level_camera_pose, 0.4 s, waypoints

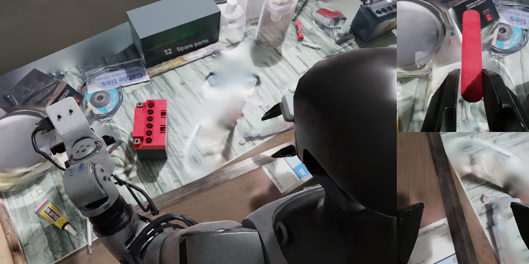R 152 608 307, -75 65 -11, -13 1 99, 81. L -235 577 295, -43 64 64, 84 2 54, 19. Camera 701, 0 89 46, 100 0 0
R538652327425565489487501599081 L441644324457564564584502554019

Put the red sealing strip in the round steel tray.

R538652327425565489487502599082 L414650323438563547561501580000
